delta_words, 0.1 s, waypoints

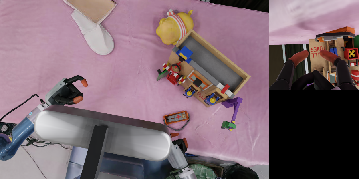R 195 1058 -4, 53 42 73, -78 -9 62, 24, tips 28 104 114, 23 124 138, 4 69 73, -14 77 67, -32 79 67. L -170 800 143, 90 -42 -9, 23 30 93, 37, tips -17 92 121, -3 124 150, 7 71 81, 25 77 72, 45 80 77. Camera 1111, 0 98 18, 100 0 0

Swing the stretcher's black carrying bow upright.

R left 1 down 16 away 15 tipnear 1 close 8t500501499i500497499l500500500 L right 0 tipaway 0 open 3t500500499i500499500r500500500
